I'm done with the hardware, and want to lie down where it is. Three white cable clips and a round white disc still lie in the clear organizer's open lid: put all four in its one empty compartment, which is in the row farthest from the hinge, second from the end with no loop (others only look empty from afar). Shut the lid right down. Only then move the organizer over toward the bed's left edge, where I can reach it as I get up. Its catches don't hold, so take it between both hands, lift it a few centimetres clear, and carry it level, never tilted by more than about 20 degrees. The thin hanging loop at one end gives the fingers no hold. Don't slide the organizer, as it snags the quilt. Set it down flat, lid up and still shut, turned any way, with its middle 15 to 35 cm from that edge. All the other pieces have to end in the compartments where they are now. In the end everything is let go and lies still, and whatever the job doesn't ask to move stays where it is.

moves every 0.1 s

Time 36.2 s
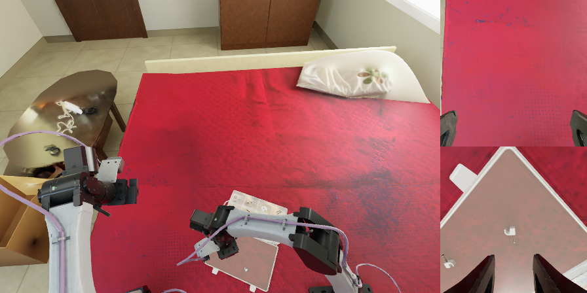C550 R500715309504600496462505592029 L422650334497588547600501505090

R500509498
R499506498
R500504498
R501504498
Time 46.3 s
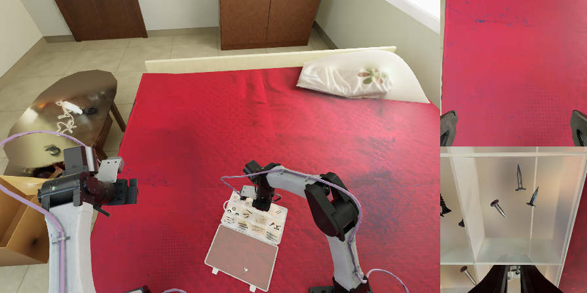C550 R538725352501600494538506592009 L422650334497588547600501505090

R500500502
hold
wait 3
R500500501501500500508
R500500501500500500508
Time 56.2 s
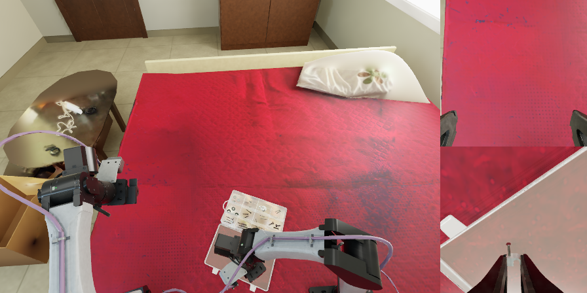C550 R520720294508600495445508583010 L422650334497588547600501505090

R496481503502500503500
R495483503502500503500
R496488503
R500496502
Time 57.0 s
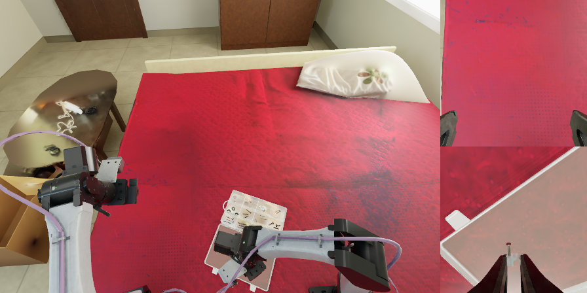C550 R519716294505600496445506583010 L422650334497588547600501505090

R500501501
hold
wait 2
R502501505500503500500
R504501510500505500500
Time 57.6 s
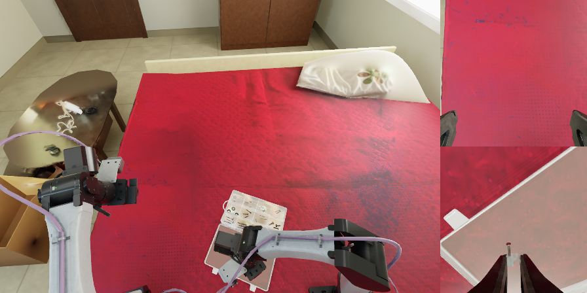C550 R519716295505600497446505584010 L422650334497588547600501505090

R510500522500511500500
R516500534500516500500
R519499541500520500500
R520499541500521500500
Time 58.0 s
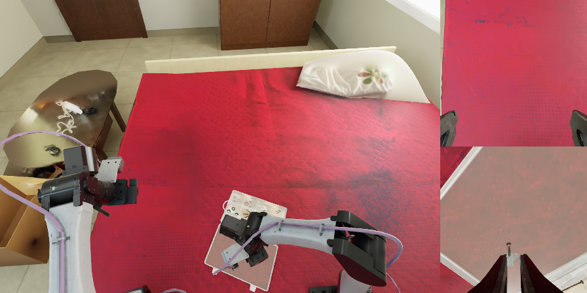C550 R523716306504600496461505592010 L422650334497588547600501505090

R515498529500516500500
R515498529500516500500
R515497532500517500500
R512497529500515501500
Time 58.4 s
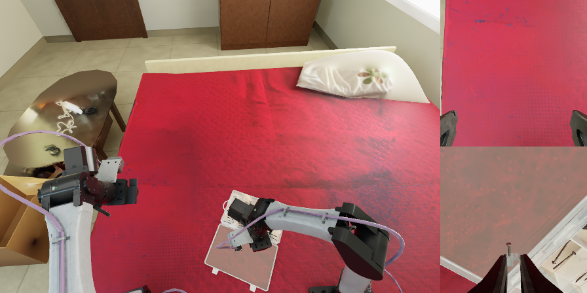C550 R529715316504600496479505598010 L422650334497588547600501505090

R513497533500516501500
R514499533499517500500
R511501528499514499500
R513503531498516499500
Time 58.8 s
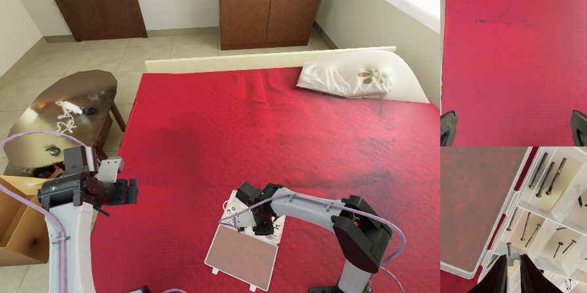C550 R533713327501600497496503600010 L422650334497588547600501505090

R515505531497517498500
R514505527497515498500
R516504531498517499500
R516504531498518499500
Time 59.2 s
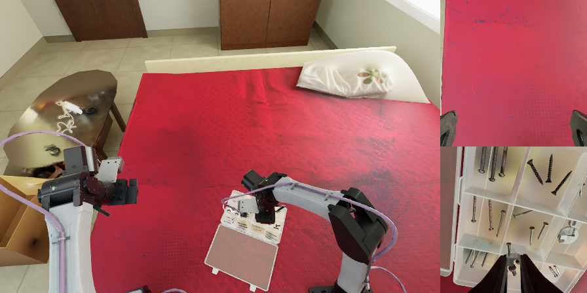C550 R537713336501600497513503599010 L422650334497588547600501505090

R513505527498515499500
R514508529498516499500
R513511526497515499500
R513512526497515499500
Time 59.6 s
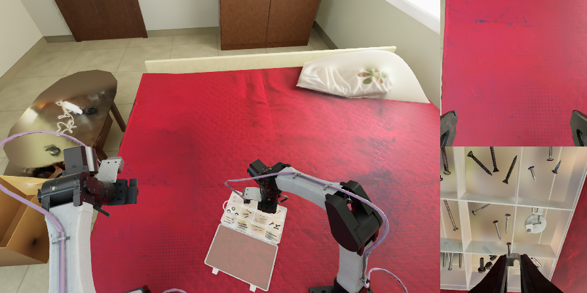C550 R541713346500600497529503596010 L422650334497588547600501505090

R510511518497511499500
R505515509497506499500
R502519503498503499500
R501522503498503499500
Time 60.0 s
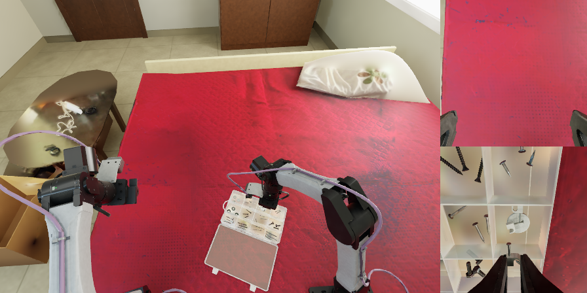C550 R543715350500600496536504593010 L422650334497588547600501505090

R501522504
R502523504
R503520503
R502519503
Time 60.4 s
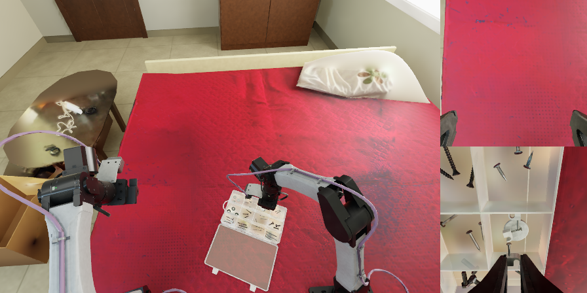C550 R543718350500600495537504593010 L422650334497588547600501505090

R500519505
R499520505
R500518505
R500514505
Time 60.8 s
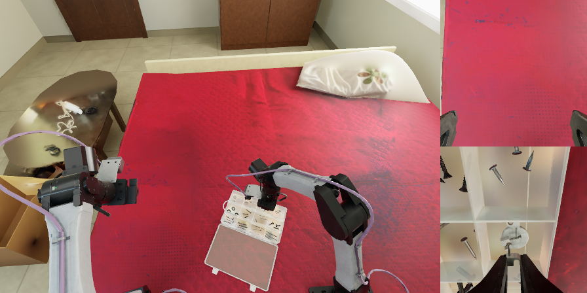C550 R543721351501600494537505593010 L422650334497588547600501505090

R500510505
R500509505
R500509504
R500508504
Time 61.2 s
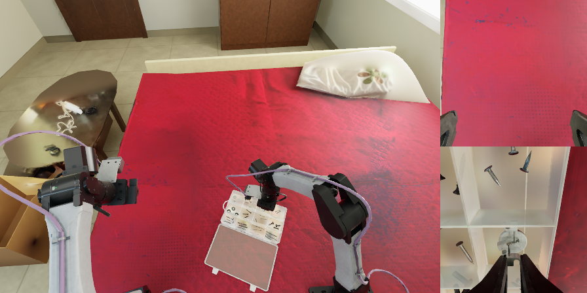C550 R543723351501600494538505593010 L422650334497588547600501505090

R499505503
R499501502
hold
hold
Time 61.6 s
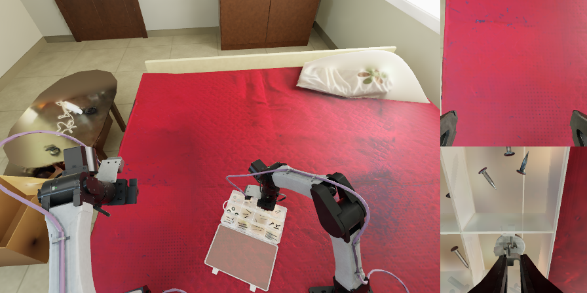C550 R543724352501600494538505592010 L422650334497588547600501505090

hold
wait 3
R500500499500500500514 L503502498501502502500
R500500499500500500508 L505505495502504503500
R500492499 L512511489504508507500
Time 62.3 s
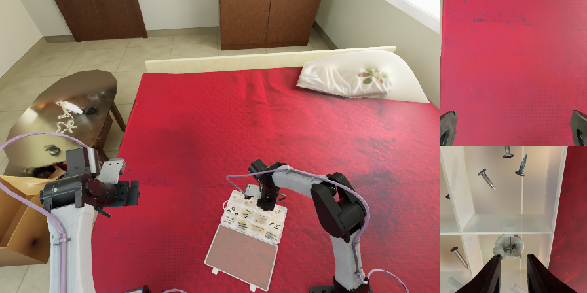C550 R543724352501600495538505592019 L423652333497588547600501503090

R500484499 L517513485507512511500
R500469499 L520514484509515515500
R501457498 L519513486511516516500
R502458496 L511509493509511514500
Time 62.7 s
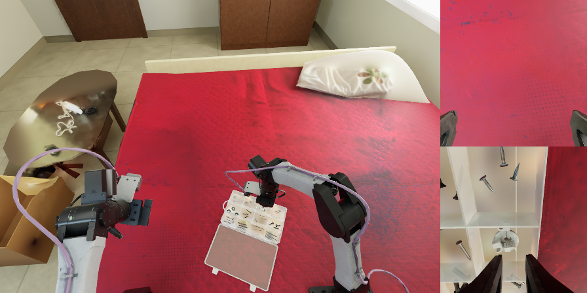C550 R541718354501600495538504593018 L432657325497585553598512487090

R505456491501500505500 L511510494509512514500
R508458485503500510500 L513512493510513515500
R511468481505500516500 L518517488511515517500
R510479478507499521500 L519516485512516518500
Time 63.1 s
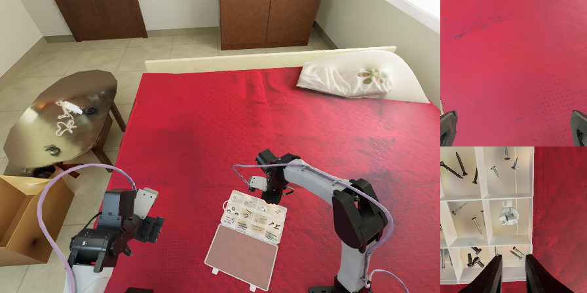C550 R545707351492600499540504592018 L440663320496580560592527470090

R505491482509498525494 L518515487513515518500
R500495487511497527494 L516516488513513518500
R495495492514496529495 L515515488513511518500
R493493494516496530500 L514515489513509517500
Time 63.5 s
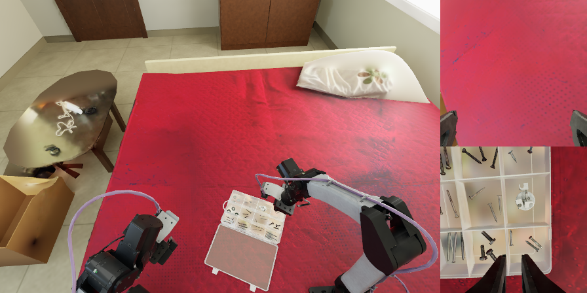C550 R550709343471595505541508591011 L451670312500573569575545452090

R493490495517496531500 L512514489514508516500
R493489495518495531500 L511515488515507516500
R493488495518495531500 L510516487515506516500
R493487494518495531500 L509516486515506516500
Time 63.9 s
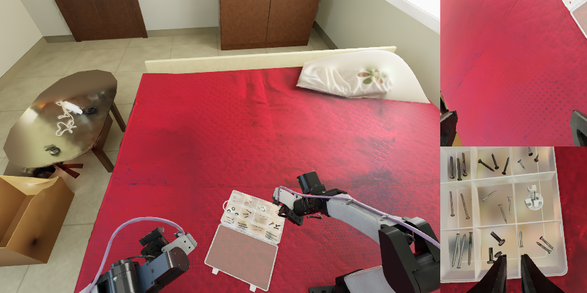C550 R553710338448584515541509591011 L461677305506566575555561443090

R493486494519494531500 L508516487515505516500
R493485494520494531500 L508516488515506515500
R494486493520494531495 L510515488516507514500
R495486492521494530495 L512514488516509513500
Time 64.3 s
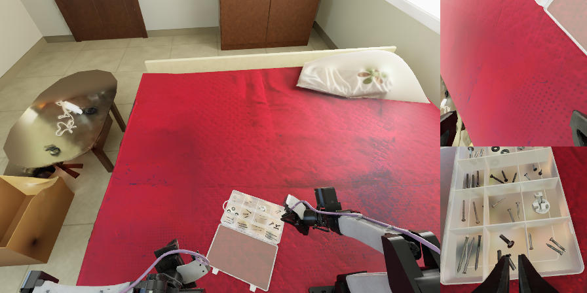C550 R555712334428565525541511591004 L468685298507559580534574442090

R495494493520494528494 L514513488516511513500
R495503494520494525500 L516513488516512512500
R493508498516494518500 L519516489515513512500
R493504502515495512500 L523519489514514511500
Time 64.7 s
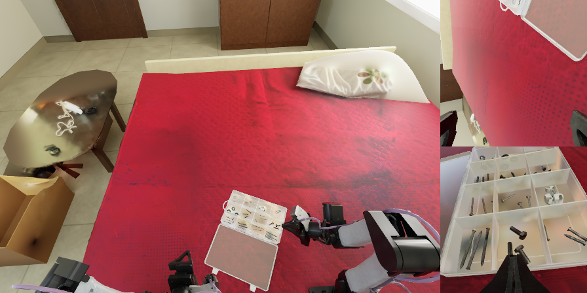C550 R556719331417547528538513591000 L475693292510552585510584447090

R493490509517495507500 L525523492513514509500
R495490505512497504500 L527527495512514508500
R496490501508498502500 L523523498510512506500
R496492497505498502500 L522523502508510504500
